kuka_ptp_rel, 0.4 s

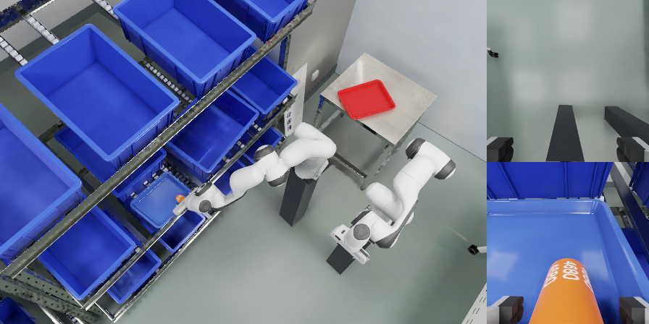R joints 5 65 -34 -80 -24 153 141, 698 -578 36, 10 -68 -73, -99 -13 -1, 77. L joints 1 -38 1 -160 0 119 45, 320 258 297, -4 -2 -100, 3 -100 2, 78. Camera 1054 320 2104, -33 -36 -87, -74 67 1

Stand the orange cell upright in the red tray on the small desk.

R: PTP_REL {A1 0.07, A2 0.08, A3 -0.07, A4 0.10, A5 0.18, A6 -0.04, A7 -0.12}
R: GRIP(77.7)
